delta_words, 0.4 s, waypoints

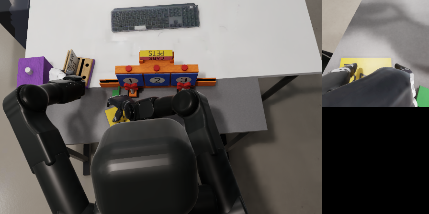R -228 1116 331, -55 76 -33, -40 11 91, 66, tips -22 76 170, -24 156 176, -27 102 120, -46 104 116, -64 103 111. L -403 1028 489, 12 76 64, -99 7 10, 4, tips -5 99 162, -4 129 171, 7 100 122, 26 105 118, 44 108 116. Camera 1146, -2 95 31, 100 2 0

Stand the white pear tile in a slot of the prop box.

R right 0 open 6i500500500l500500500 L down 2 tipaway 0 open 13t500499501i500503502
